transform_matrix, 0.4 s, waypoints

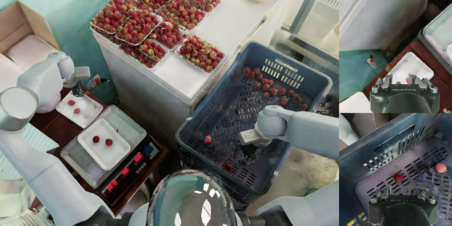R 287 -227 198, -12 21 -97, 95 31 -5, 43. L 616 436 199, 26 4 -97, -96 -13 -26, 43. Camera -30 22 1277, 44 2 -90, 0 -100 -2
right matrix: -0.294 0.949 -0.116 0.287 0.926 0.313 0.213 -0.227 0.239 -0.045 -0.970 0.198; gripper: 0.043
left matrix: 0.133 -0.957 0.258 0.616 -0.991 -0.127 0.039 0.436 -0.005 -0.261 -0.965 0.199; gripper: 0.043

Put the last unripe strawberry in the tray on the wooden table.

right matrix: -0.294 0.949 -0.115 0.275 0.926 0.313 0.213 -0.203 0.238 -0.044 -0.970 0.156; gripper: 0.044
left matrix: 0.132 -0.957 0.257 0.615 -0.991 -0.126 0.039 0.435 -0.005 -0.259 -0.966 0.200; gripper: 0.044
